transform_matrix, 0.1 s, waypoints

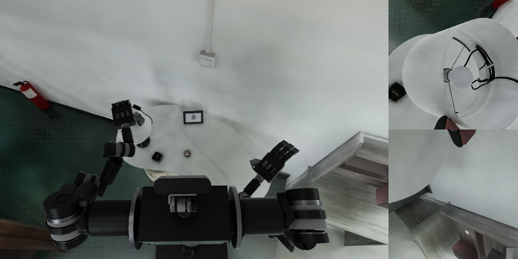R 360 -481 275, 94 0 -33, -1 -100 -1, 117, tips -37 85 167, 68 210 227, 65 238 202, 64 257 170. L 605 336 384, 69 -58 -44, -47 -82 34, 94, tips -47 -84 163, 19 -199 200, 13 -224 175, 6 -239 143. Camera -117 -38 1552, 48 0 -88, -1 -100 -1
right matrix: 0.329 -0.009 0.944 0.360 -0.015 -1.000 -0.005 -0.481 0.944 -0.013 -0.329 0.275; gripper: 0.117; thumb: -0.037 0.085 0.167; index: 0.068 0.210 0.227; middle: 0.065 0.238 0.202; ring: 0.064 0.257 0.170
left matrix: 0.555 -0.466 0.689 0.605 0.029 -0.817 -0.576 0.336 0.832 0.340 -0.439 0.384; gripper: 0.094; thumb: -0.047 -0.084 0.163; index: 0.019 -0.199 0.200; middle: 0.013 -0.224 0.175; ring: 0.006 -0.239 0.143

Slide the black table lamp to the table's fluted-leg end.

left matrix: 0.553 -0.468 0.690 0.605 0.030 -0.816 -0.578 0.336 0.833 0.340 -0.437 0.390; gripper: 0.093; thumb: -0.031 -0.094 0.160; index: 0.013 -0.197 0.199; middle: 0.009 -0.222 0.174; ring: 0.006 -0.238 0.142
